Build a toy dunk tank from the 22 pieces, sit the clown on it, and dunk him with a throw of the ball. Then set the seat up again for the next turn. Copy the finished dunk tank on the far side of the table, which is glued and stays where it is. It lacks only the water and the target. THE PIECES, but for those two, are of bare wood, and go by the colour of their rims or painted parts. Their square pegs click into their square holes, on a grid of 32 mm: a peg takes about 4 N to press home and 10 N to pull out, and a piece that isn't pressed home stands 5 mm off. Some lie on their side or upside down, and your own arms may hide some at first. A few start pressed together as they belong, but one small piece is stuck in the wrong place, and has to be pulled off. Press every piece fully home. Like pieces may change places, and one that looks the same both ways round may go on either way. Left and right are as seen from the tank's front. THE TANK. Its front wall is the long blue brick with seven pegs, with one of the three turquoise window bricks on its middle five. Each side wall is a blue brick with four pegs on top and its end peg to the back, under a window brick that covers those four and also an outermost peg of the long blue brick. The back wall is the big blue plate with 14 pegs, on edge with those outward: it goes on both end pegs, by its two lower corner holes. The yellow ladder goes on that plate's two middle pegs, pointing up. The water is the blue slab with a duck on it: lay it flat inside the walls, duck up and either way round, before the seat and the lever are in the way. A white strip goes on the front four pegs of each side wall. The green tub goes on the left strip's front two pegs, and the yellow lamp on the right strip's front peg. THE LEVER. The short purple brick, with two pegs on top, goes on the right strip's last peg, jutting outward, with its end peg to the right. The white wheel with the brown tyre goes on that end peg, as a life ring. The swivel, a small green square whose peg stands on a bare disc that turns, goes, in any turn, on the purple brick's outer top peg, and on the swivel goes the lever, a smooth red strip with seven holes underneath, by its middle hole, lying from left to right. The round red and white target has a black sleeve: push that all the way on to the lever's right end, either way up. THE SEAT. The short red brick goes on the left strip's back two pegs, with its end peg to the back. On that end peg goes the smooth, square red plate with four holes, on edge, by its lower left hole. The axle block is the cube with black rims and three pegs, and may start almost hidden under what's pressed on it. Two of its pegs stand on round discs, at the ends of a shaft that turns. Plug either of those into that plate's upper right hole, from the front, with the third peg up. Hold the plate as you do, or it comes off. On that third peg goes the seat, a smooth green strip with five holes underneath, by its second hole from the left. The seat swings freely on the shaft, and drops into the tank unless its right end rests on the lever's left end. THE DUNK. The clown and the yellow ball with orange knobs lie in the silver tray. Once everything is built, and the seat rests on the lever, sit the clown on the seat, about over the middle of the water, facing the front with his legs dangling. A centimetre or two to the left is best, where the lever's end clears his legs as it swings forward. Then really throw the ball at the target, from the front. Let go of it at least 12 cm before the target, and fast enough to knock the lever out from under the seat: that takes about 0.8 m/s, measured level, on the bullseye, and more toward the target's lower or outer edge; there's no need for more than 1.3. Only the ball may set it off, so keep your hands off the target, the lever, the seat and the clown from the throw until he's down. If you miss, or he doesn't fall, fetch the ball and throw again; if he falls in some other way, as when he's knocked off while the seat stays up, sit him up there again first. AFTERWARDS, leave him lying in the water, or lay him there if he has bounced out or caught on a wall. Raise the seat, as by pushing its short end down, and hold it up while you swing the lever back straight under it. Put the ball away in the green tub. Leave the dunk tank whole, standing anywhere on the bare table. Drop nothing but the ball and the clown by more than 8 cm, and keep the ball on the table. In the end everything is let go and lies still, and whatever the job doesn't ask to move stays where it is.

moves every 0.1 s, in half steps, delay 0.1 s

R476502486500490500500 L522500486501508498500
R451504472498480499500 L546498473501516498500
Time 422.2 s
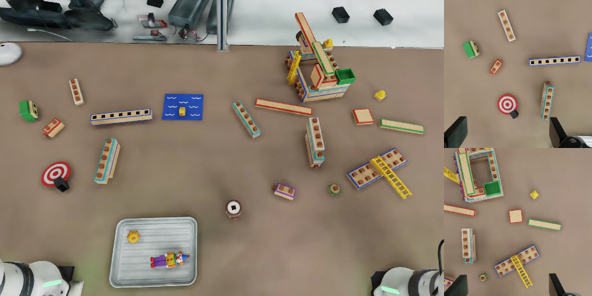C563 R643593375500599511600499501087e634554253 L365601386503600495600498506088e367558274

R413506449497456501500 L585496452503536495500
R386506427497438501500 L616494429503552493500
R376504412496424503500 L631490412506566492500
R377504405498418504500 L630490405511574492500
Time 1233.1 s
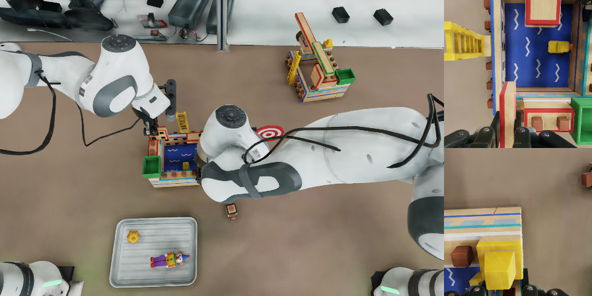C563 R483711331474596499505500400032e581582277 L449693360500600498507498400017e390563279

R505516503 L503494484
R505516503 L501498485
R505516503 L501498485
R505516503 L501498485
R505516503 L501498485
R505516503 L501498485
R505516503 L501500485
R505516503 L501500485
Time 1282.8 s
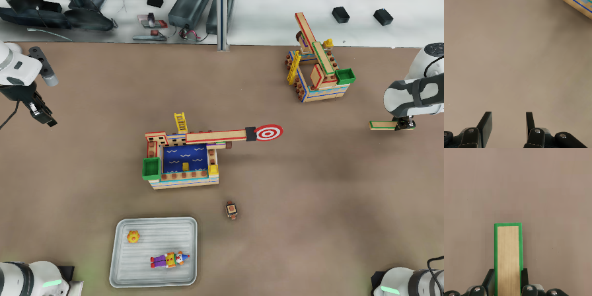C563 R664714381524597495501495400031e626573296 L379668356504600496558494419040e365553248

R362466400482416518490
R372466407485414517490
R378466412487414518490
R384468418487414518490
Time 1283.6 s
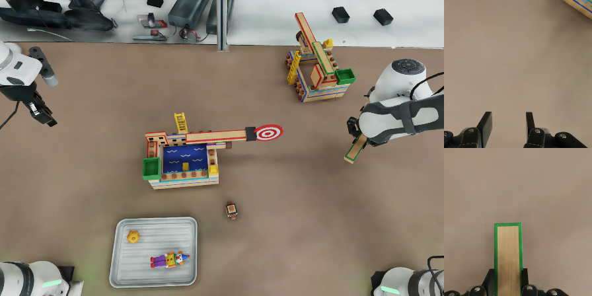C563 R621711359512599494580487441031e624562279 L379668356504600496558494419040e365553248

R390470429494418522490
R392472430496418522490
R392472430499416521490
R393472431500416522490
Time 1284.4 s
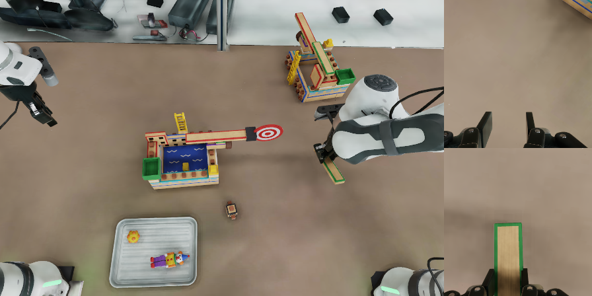C563 R588709342498600493597503523031e621559270 L379668356504600496558494419040e365553248

R396472434507416521490
R394472434508416520490
R394472434510416520490
R393472431510418520490
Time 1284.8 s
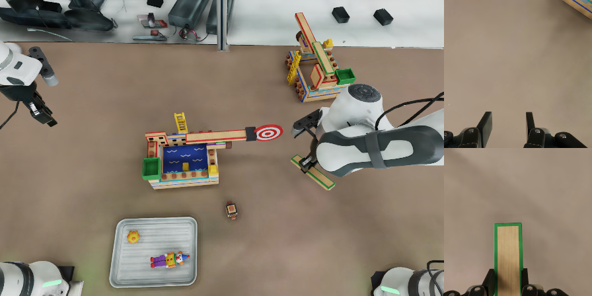C563 R571707334492599493578511561031e618558267 L379668356504600496558494419040e365553248

R392472430512418521490
R387472430515418520490
R381472429515418520490
R373472428515418520490
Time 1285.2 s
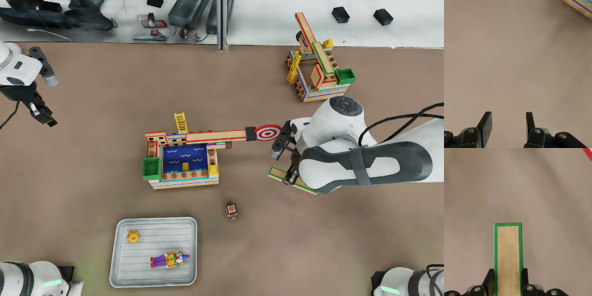C563 R553706324486599493545513589031e615558265 L379668356504600496558494419040e365553248

R364472428516418521490
R354476430517424519490
R350482430515428519490
R362500436513440515490
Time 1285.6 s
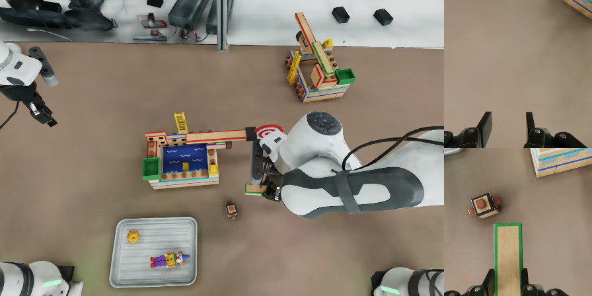C563 R536703314480598494509508599031e612558263 L379668356504600496558494419040e365553248

R375518446509448513490
R418546472507466508490
R453566491505478504490
R479564503502488501490
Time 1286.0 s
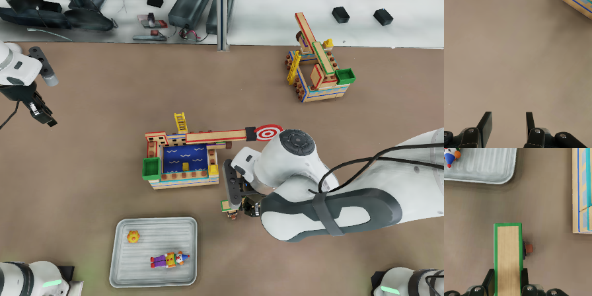C563 R516704304475597494483502598031e605561266 L379668356504600496558494419040e365553248

R489554508502490501490
R491528509502492501490
R492508507504492502490
R493496505504492502490
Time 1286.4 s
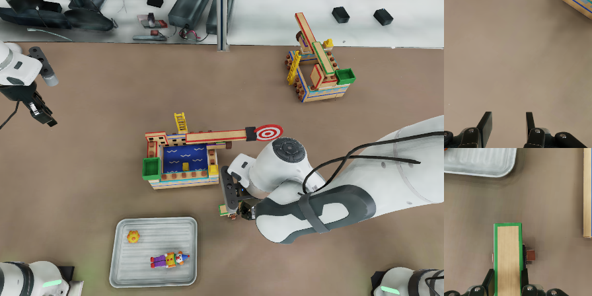C563 R515713304475597493481502598031e600566272 L379668356504600496558494419040e365553248

R494496504504492502490
R496496503504492502490
R496496503504492502490
R496496503504494502490
R496496503504494502490
R496496503502494501490
R496498503502494501490
R496498503502494501490
R496498503502494501490
R496498503502494501490
R496496503502494501490
R493498501504492497490
R491500500503492493490
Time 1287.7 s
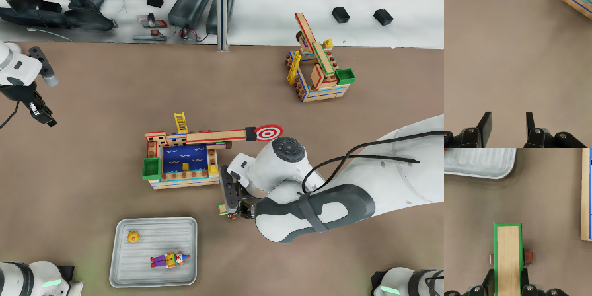C563 R515713305475597494480501598031e600566272 L379668356504600496558494419040e365553248

R491500500503494493490
R495500497501498494490
R497500496
hold
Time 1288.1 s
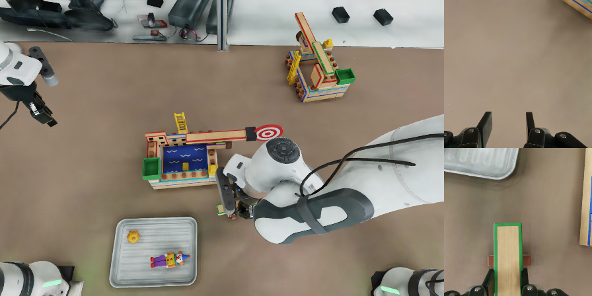C563 R513713305477597495476500597031e599566272 L379668356504600496558494419040e365553248

hold
hold
hold
hold
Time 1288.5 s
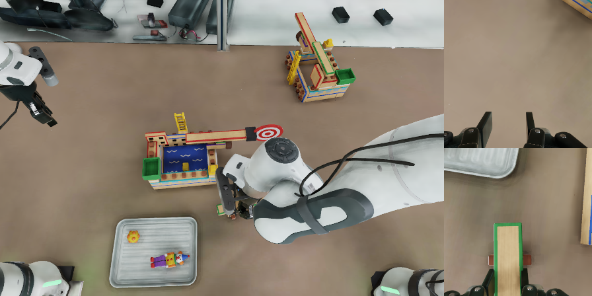C563 R514713305478597494476500597031e599566272 L379668356504600496558494419040e365553248

hold
hold
hold
hold
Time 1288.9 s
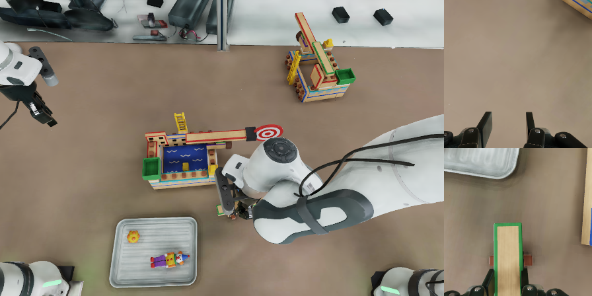C563 R513713305478597494477501597031e599566271 L379668356504600496558494419040e365553248

R500502500
R501506498
R501510498
R501514498499500502490
R501512498
R500510500
R499506502
R498504504
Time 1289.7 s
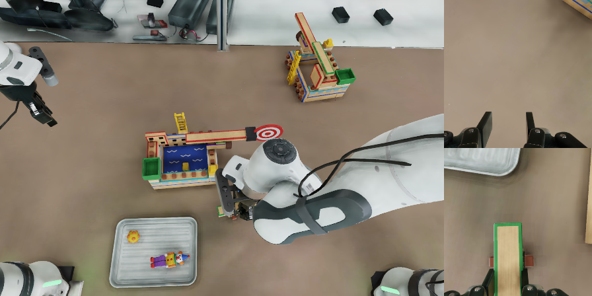C563 R514714304479598494477501597031e598567272 L379668356504600496558494419040e365553248

R498502504
R498502504
hold
hold
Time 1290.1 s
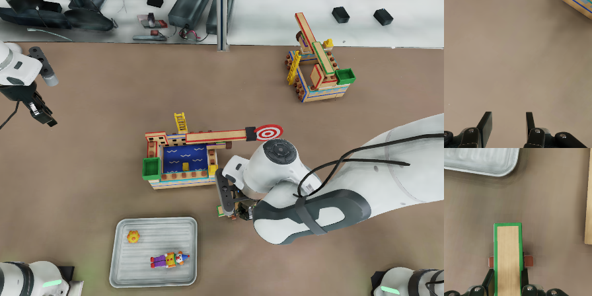C563 R514714304478597494477501597031e598567272 L379668356504600496558494419040e365553248

hold
R503508499
R506516496498498499490
R510524494
R511528492
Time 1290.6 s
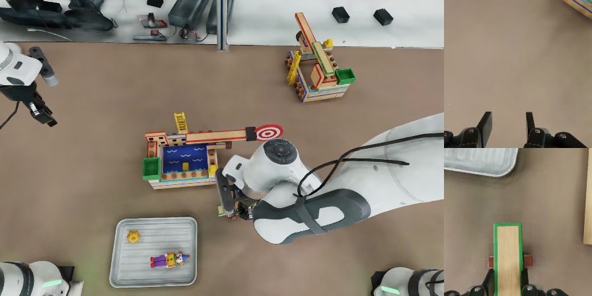C563 R514715304478597494477501597031e598567272 L379668356504600496558494419040e365553248

R514532494497496496490
R516536490495496496490
R515532492495496496490
R515532492495496496490
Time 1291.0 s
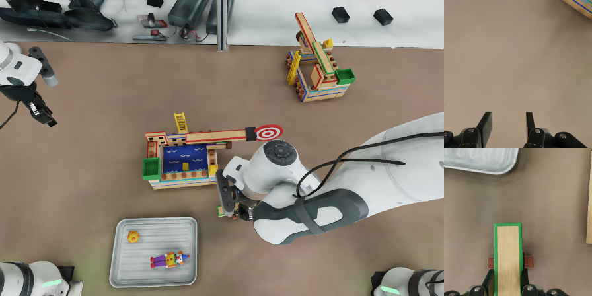C563 R514716304478597494477501597031e598568273 L379668356504600496558494419040e365553248

R515532492495496496490
R515532492495496496490
R512524494497496496490
R509518495
R505512498500496500490
R502504501
R502504501
R502504501
R502504501
R502504501
R502504501
R502504501
R502504501
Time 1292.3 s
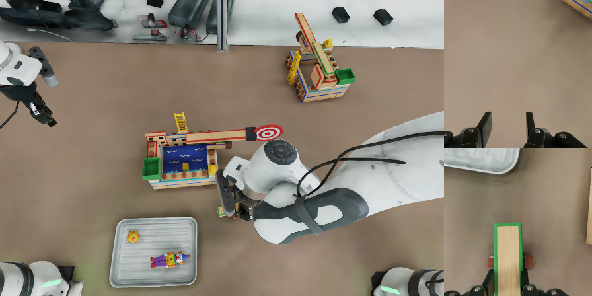C563 R514716304478597494476501597031e598568273 L379668356504600496558494419040e365553248

R502504501
R502504501
R500504500
R500504500
R500504500
R500504500
R500478500 L523508507494498495460
R501452498 L546516515490496489460
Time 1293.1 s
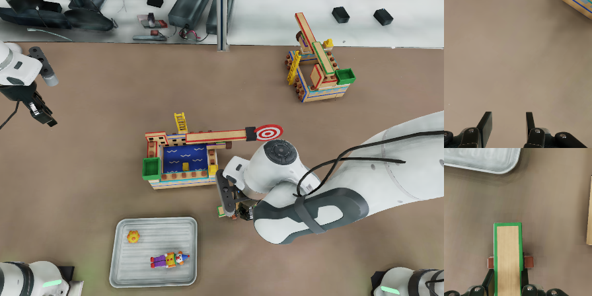C563 R514716304478597494475501597031e598568273 L379668356505600496559494419040e365553248

R474422512501504498490 L580530527476494477460
R448394524 L601544540465492467474
R416378537502508496490 L609552555452492461489
R393378546502510496490 L610560566445492458500
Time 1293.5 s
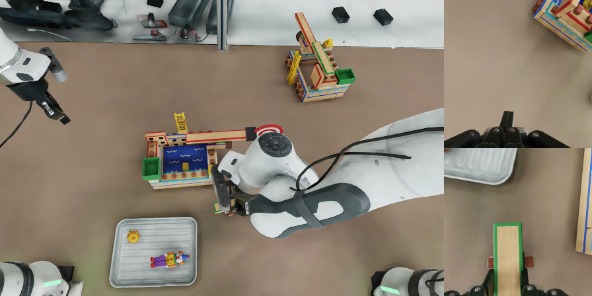C563 R509710307478597493475501597031e598567273 L392670355520597487560477423000e367554255

R381388549503514495490 L608562572441492456500
R372400549503514495490 L605562573439492455500
R368418548501516494490 L601562571441494456500
R366430549501514494490 L599558567441494456500
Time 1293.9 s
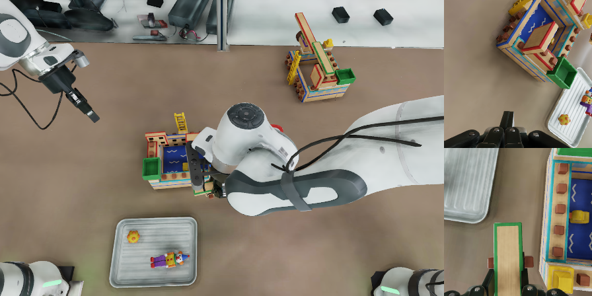C563 R496696315480598496479500598031e597567272 L408675360542584467555447435000e374559276

R368438548499514493490 L600556564443496457500
R369438546500514496490 L604556561445496458500
R374438541500512496490 L605556555449498462500
R380436538500510496490 L605556549454498467500
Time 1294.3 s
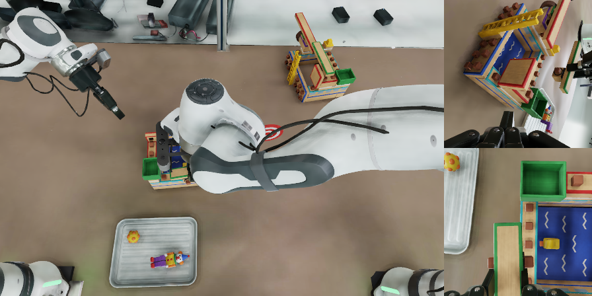C563 R477687324483598497486501599031e588576277 L426682367563558447540418458000e379576302

R390440529502508496490 L592552526464500478500
R397444524501508498490 L579546507475500488500
R421468511501506498490 L556532494483500494500
R445488500 L540518486487500498500
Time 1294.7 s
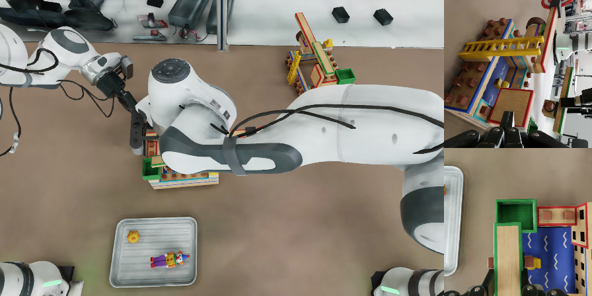C563 R465682331485599497489501599031e580586281 L441690369569542440529409470000e381591314

R463492489 L521510493491498500500
R475484483 L512508497492498503500
R479472479 L506510501492496503500
R482462478 L504510500492496503500
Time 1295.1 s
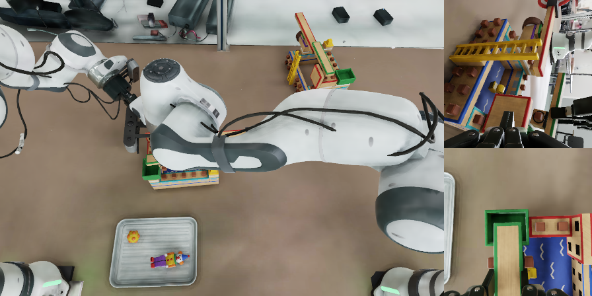C563 R461685334485599497490501600031e576592283 L444691368569540439528408471000e382592315

R483460476 L504510500494496504500
R485462475 L504510500494496504500
R485464475 L504510500494496504500
R485466475 L504508500492498503500
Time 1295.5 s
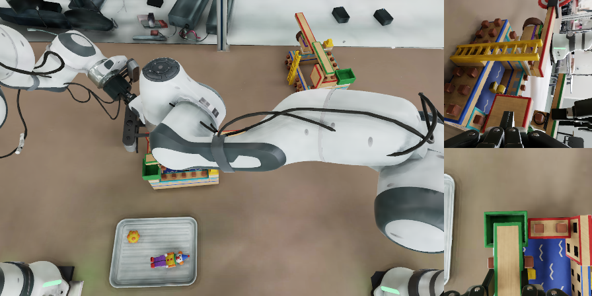C563 R460685334485599497490501600031e576593283 L444691368569540439528408471000e382592315

R485466475 L504508500492498503500
R485466475 L504508500495498502500
R485466475 L503508499
R485466475 L503508499
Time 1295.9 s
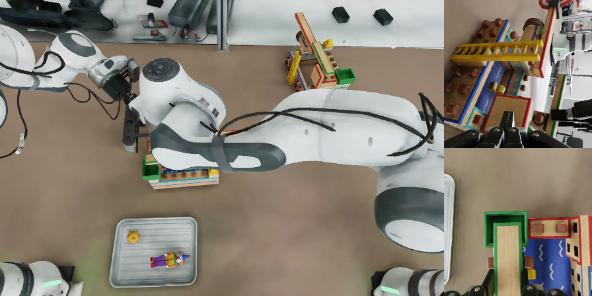C563 R460684334485599497490501600031e576593283 L444691368569540439529408472000e382592315

R488468479 L503508499
R496476485 L503508499
R503484493 L503508499
R509490500 L503508499
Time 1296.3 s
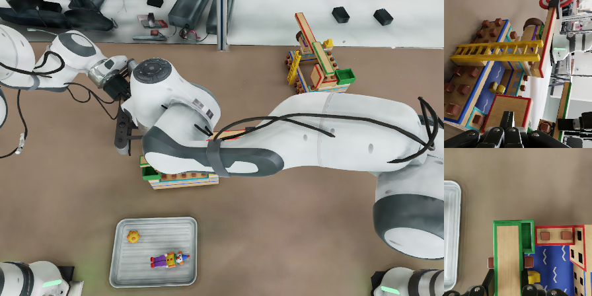C563 R458681331485599498491501600031e574593281 L444691368569540439529408473000e382592315

R511492501 L502508501
R509492500 L502508501
R508492497 L499504502
R508492497
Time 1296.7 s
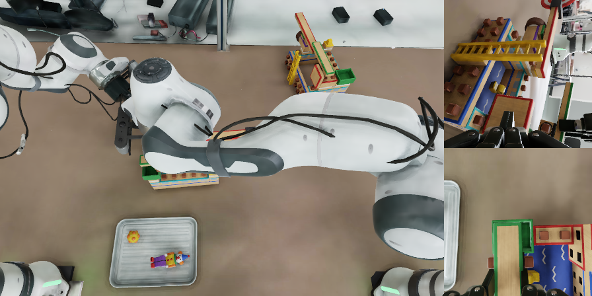C563 R458681331485599498491500600031e574593281 L445692367569539439530408474000e382593315

R508492497 L500500504
R508492497 L500498504
R508492497 L500498504
R508492497 L500498504
R508492497 L498498504
R506496496 L498498504
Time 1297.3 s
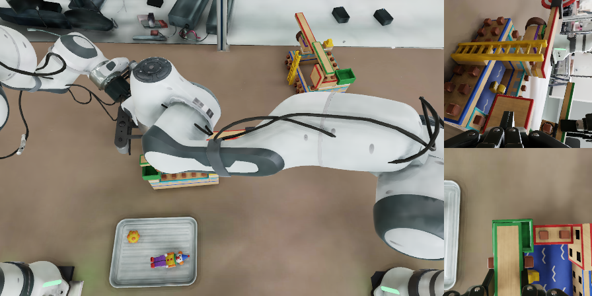C563 R458681331485599498491500600031e575593281 L445692367569539439530408474000e382593316

R506498496 L498498504
R506502496 L498498504
R504504495 L498498504
R504504495 L498498504
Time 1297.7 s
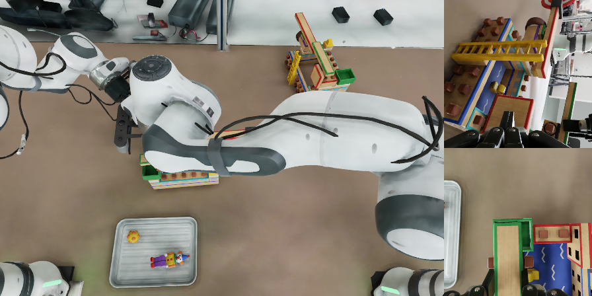C563 R458680331485599498491500600031e575592281 L445692367569539439530408474000e382593316

R504504495 L498498504
R504504497
R504504497
R504504497
R504504497
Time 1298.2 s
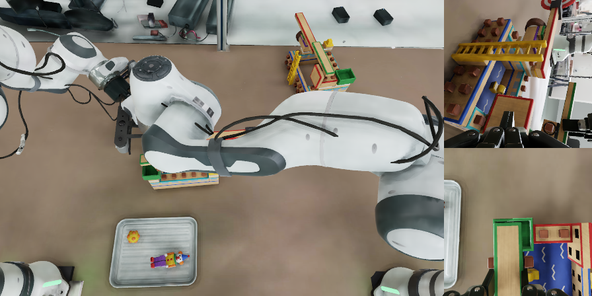C563 R458680331485599498491500600031e575592281 L444692368569539439529408474000e381593316

R504504497
R504502497
hold
hold
hold
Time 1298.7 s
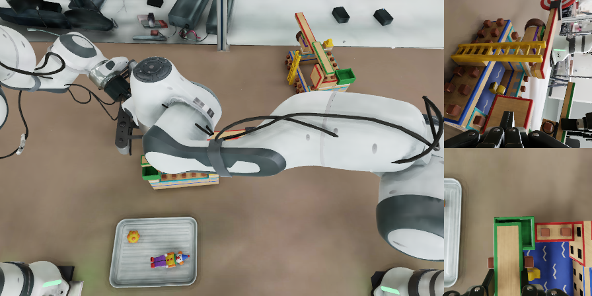C563 R459680331486599498491500600031e575592281 L445692368569539439529408474000e381593316

hold
hold
hold
hold
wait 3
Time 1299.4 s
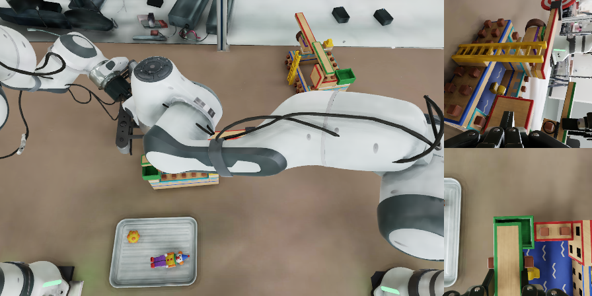C563 R459680331485599498491500600031e575591281 L445692368569539439529408474000e381593316

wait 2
L512508488
L523514480
L524516478
L527520475
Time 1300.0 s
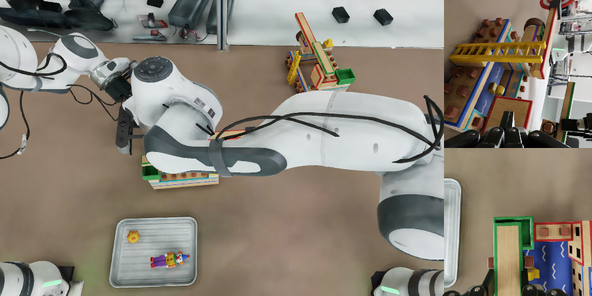C563 R459680331485599499491500600031e575591281 L446692367569538438528408474000e382593316

L526520475
L523520476
L521518475
L515514478
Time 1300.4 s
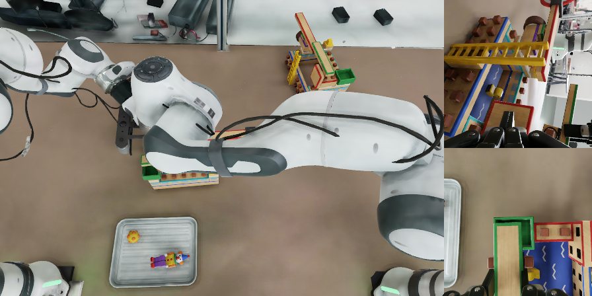C563 R459680331485599498491500600031e575591281 L449694365568538437528407475000e383594316

L514512480
L514512480
L515512478504496502500
L512512479505496503500
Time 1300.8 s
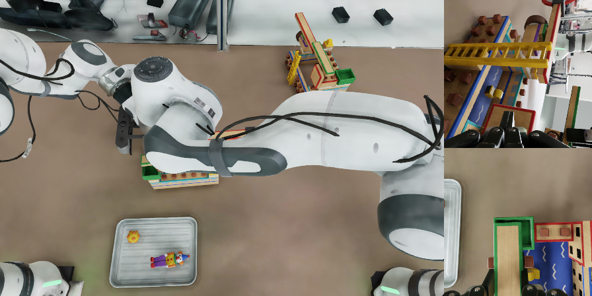C563 R459680331485599498491500600031e575591281 L451696363568537437528407476000e384594316

L509508482505498503500
L506506483
L504502487
L502502487
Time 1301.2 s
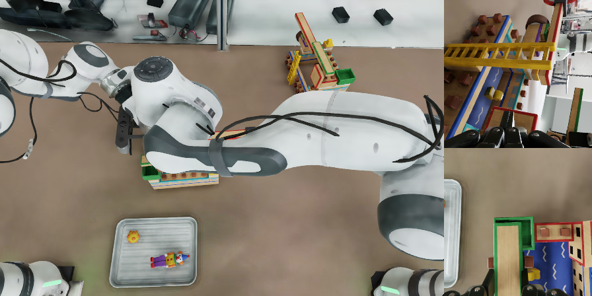C563 R459680331485599498491500600031e575591281 L452697362568538437529407476000e384594316

L502502487506496501500
L502502487506496501500
L502502487
L501500485
L501500485
